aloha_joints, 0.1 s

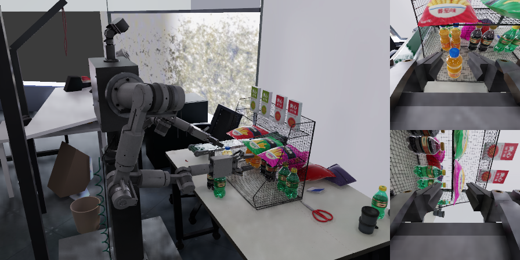R joints 83 -115 -78 -88 10 -14 -116, 510 -252 217, 100 0 -3, 3 3 100, 46. L joints 53 103 -21 -83 28 98 -85, 496 59 191, 84 -1 -54, -1 -100 0, 47. Camera -236 -1394 862, 35 87 -34, 93 -38 0
[0.925, 1.805, -0.368, -1.451, 0.484, 1.706, -1.478, 0.64, 1.446, -2.005, -1.365, -1.536, 0.177, -0.250, -2.016, 0.62]

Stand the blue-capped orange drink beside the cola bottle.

[0.913, 1.786, -0.375, -1.423, 0.466, 1.664, -1.488, 0.65, 1.446, -2.005, -1.365, -1.536, 0.177, -0.250, -2.016, 0.64]
